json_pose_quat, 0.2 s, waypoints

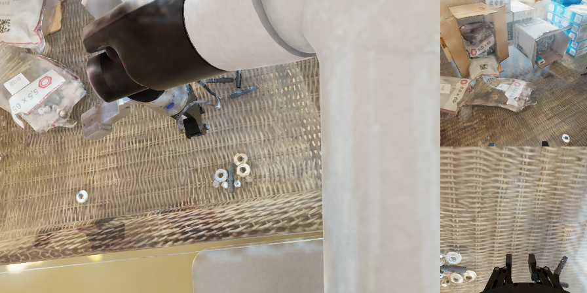R 378 1 37, 9 0 -100, 98 15 9, 24. L 261 436 222, 75 -32 -58, -40 -92 0, 69. Camera 113 -215 711, 29 25 -92, -7 -96 -28
{"right": {"position": [0.378, 0.001, 0.037], "rotation": [0.034, 0.652, 0.757, 0.029], "gripper": 0.024}, "left": {"position": [0.261, 0.436, 0.222], "rotation": [0.092, 0.871, -0.180, 0.447], "gripper": 0.069}}

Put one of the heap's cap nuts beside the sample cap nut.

{"right": {"position": [0.307, 0.000, 0.039], "rotation": [0.014, 0.559, 0.829, 0.012], "gripper": 0.025}}
